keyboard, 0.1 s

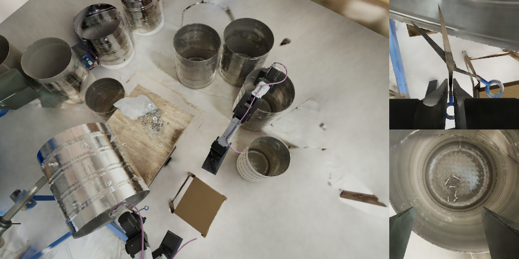R 459 1281 713, 32 76 56, 87 0 -50, 86. L -299 1205 -84, -39 82 43, 64 -10 76, 6. Camera 1324, 0 95 30, 100 0 0

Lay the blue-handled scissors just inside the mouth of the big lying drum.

L> a18 f2 w11 i1 e2 j2 x6
